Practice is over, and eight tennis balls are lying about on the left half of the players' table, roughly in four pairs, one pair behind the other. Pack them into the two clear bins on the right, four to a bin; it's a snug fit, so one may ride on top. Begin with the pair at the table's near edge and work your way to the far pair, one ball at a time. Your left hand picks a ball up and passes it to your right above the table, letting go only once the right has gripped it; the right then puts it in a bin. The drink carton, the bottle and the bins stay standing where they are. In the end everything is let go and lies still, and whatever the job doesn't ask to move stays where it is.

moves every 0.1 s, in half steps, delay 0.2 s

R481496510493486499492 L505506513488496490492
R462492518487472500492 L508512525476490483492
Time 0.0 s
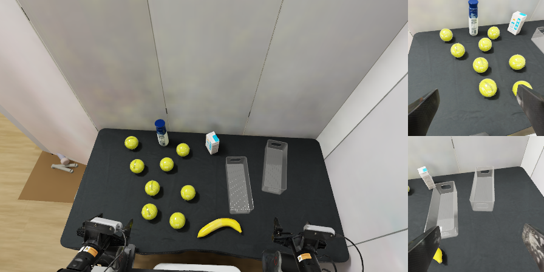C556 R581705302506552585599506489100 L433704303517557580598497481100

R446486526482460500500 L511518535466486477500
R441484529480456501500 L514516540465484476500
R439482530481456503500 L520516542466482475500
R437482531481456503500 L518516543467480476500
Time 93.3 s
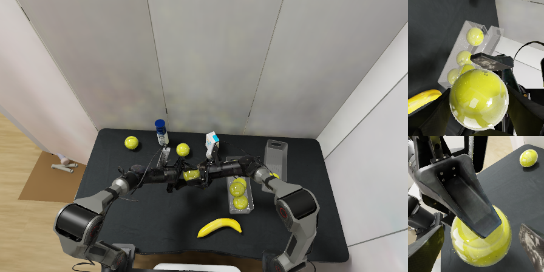C556 R493718349408539501521546586091 L496718349583550525533420549064

hold
hold
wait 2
R500500500500500500460
R500500500500500500460
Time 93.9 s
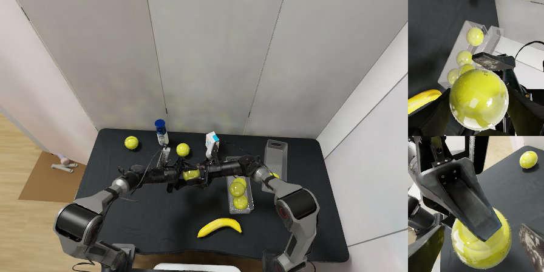C556 R493717349408539501520546587091 L496718349583550525533420549064

R500500500500500500472
R500500500500500500486
R500500500500500500486
R500500500500500500486
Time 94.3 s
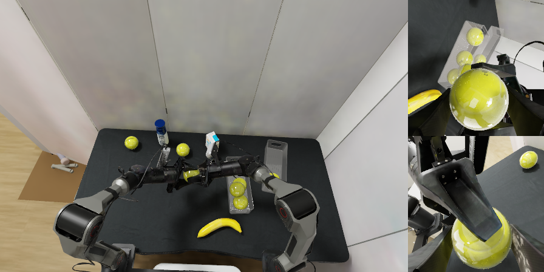C556 R493717349408539501520546587064 L496718349583550525533420549064

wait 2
L500500500500500500530
L500500500500500500530
L500500500500500500520
hold
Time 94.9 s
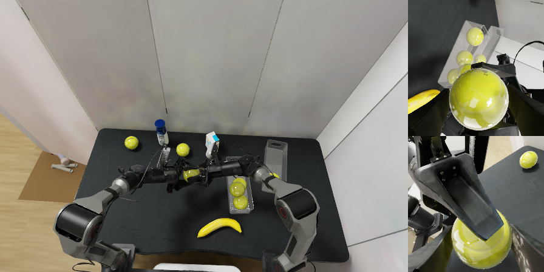C556 R493717349408539501520546587064 L496718349583550525533420549089

R528508510502500495490 L474498511505502509500
R554516521504500491490 L451496523507506517500
R576522528504500487490 L432496529509510522500
R560514520503500489490 L447498519507508519500
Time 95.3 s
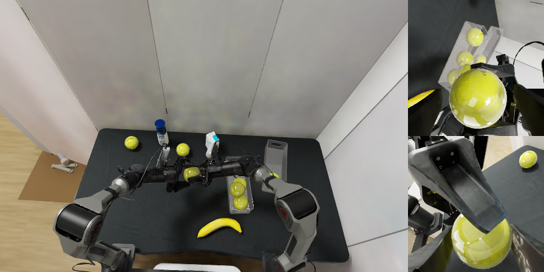C556 R495718350409541502522545587064 L493718351582552525536420547092

R561508518505498488490 L449502522507508519500
R567504521506500486490 L446504530509508522500
R580502528508500480490 L436508538508510525500
R563498521508500485490 L450512529504506521500
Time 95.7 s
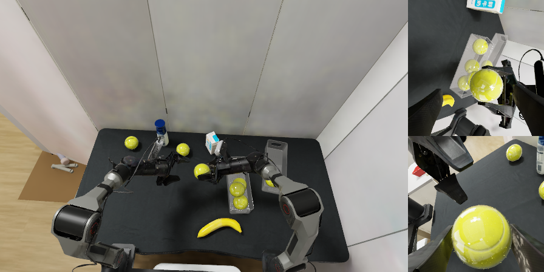C556 R506722355412547504526540588064 L484716356577558524546422542092

R563494521507500483490 L451520532504506521500
R568494523508500480490 L449522540505506522500
R581494530510502477490 L444524548507508526500
R563494521509502482490 L454522538504504521500
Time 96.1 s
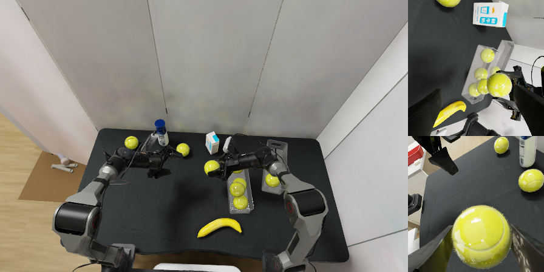C556 R517723360417556507530534589064 L476717362572566524556426537092

R566494522509502482490 L453522536504506521500
R571494524509502479490 L449524540505506522500
R584492531509502475490 L440526549507508526500
R564492523508502480490 L454522538506506520500
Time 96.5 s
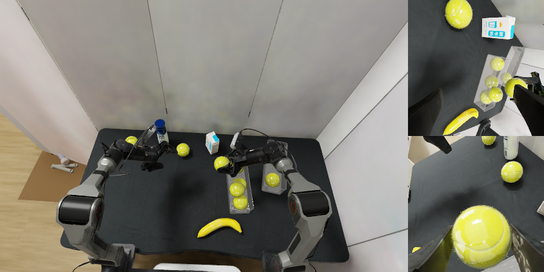C556 R527723365424564511534525590064 L469720369565572524565431532092

R564492523508502480490 L452522534506506520500
R572494526509504477490 L445524538507508521500
R585496532509504475490 L436526547508512525500
R567498524508504480490 L451522535508508520500
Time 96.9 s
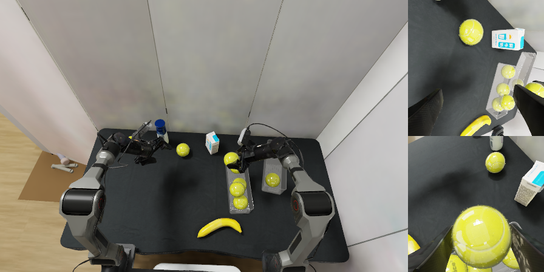C556 R538723370432572515537516591064 L461722376558578524573437528092

R567500524508504480490 L449520531508510520500
R572504526507502478490 L443520537508510520500
R584504535507502474490 L433522544510512524500
R568506526505502479490 L447520532507510519500
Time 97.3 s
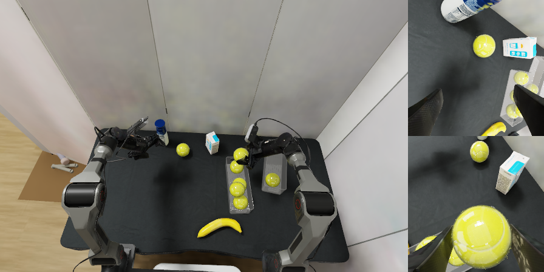C556 R547722374440577520540507591064 L453725382552582525579443523092

R567508524505502479490 L446520530507510519500
R573508527505502479490 L442520535507512521500
R586508534508502476490 L433522540508514525500
R568508526506500481490 L446518530507510519500
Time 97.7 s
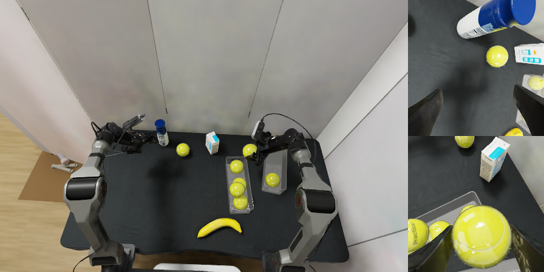C556 R559723380451583525540497591064 L444728388544586526586451515092

R568510526506498481490 L446520530507510519500
R572512530506496481490 L442522535508512520500
R586514534509496477490 L431524541510514524500
R569510525506498481490 L445518529507510519500
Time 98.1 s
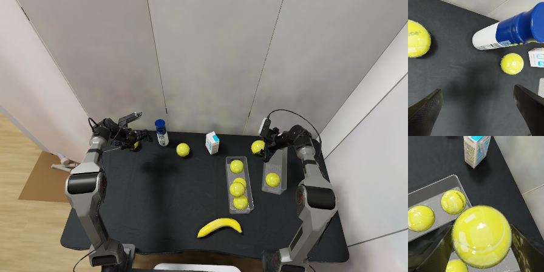C556 R570724386459587528539489592064 L435730394537589527591459509092

R568514526505496484490 L446522530507512521500
R570518531505494484490 L442526535508512523500
R577522534506492481490 L437528540510514524500
R565518525503494485490 L446524530507510519500
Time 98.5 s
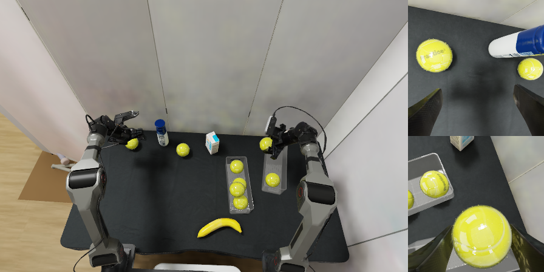C556 R580726391466589531535482592064 L426733399530591528595469501092

R554522517504494487490 L458526528508508516500
R545524513502496487490 L466526527508508516500
R540526511502496487490 L471528526508506516500
R536522513503498489490 L475524525507506514500
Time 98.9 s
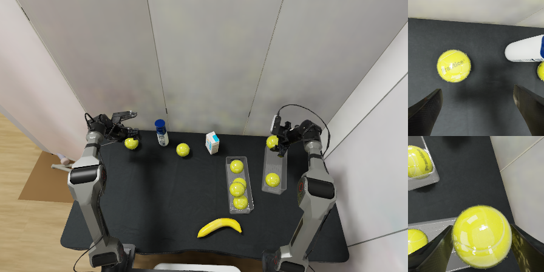C556 R588730394470590531529478593064 L420738403524593529597476495092

R534516514506500490490 L478520523508504511500
R532512513506500490490 L479516520507504510500
R529510512504500491490 L481514519507504510500
R528512510503500494490 L480512517507502510500
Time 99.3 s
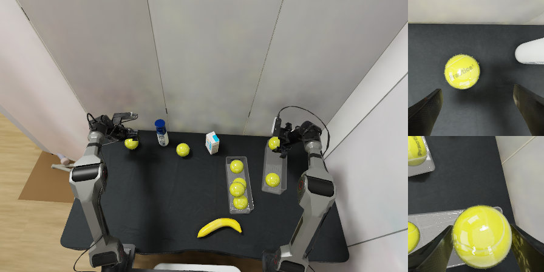C556 R591733396473591531526476593064 L418741405521593529598480493092

R528512510503500494490 L482512516507502510500
R528510510505502493490 L482512516507502510500
R523504509503502494490 L485510515506502508500
R519500506503502494490 L488506511505502506500
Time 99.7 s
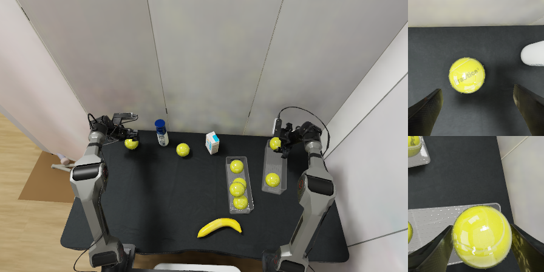C556 R593736397475591532524474594064 L416743406519593531598483491092

R517500502 L489504510505502504500
R515500503 L491502509505502504500
R514500502 L491502509505500504500
R514500502 L491500509
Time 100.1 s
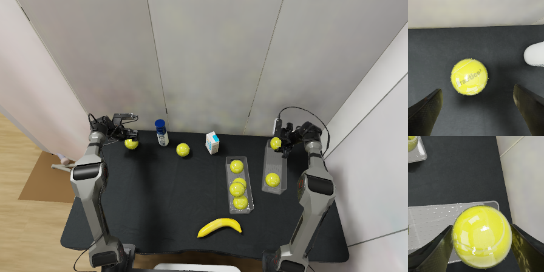C556 R594736397476592532524474593064 L416744407518593531598484490092

R512500501 L492502506
R507500501 L495502503
hold
hold
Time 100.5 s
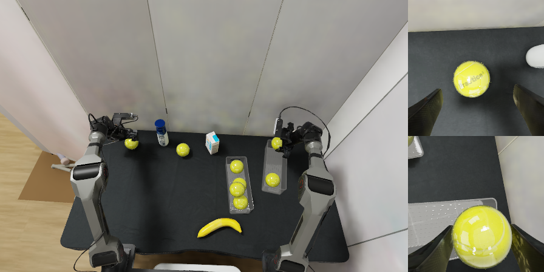C556 R595736398477592533524472593064 L415744408517593532598486490092

hold
hold
R500530496490500503490 L501526502
R499556494484502504490 L501546506
R500572491479502507490 L504560507
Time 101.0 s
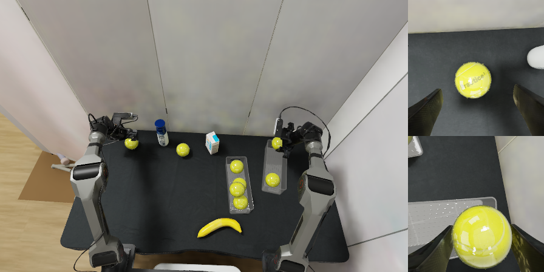C556 R596736398477592533524472593064 L414744408516593533599486490092

R500556491482500505490 L506546503
R499544494488500504490 L506538503
R498536496 L507530505
R497534499 L509530504
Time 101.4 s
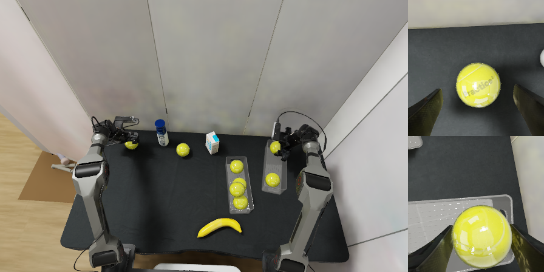C556 R596747397476594525525481595064 L414752409515593533599487490092

R499534498 L508528503
R497532499 L508524503
R496528497 L508518503498500496500
R495526498 L509516500
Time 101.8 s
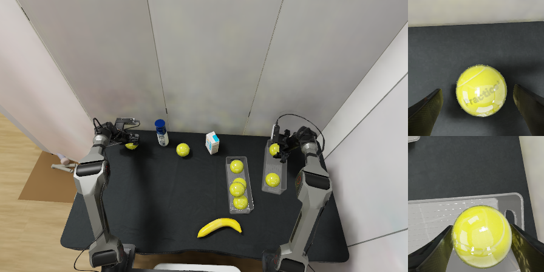C556 R596751397476594524525482595064 L413757410515593533599487490092

R496524500 L508514503
R496522500 L507512505
R495520498 L507510505
R495514498 L506504503
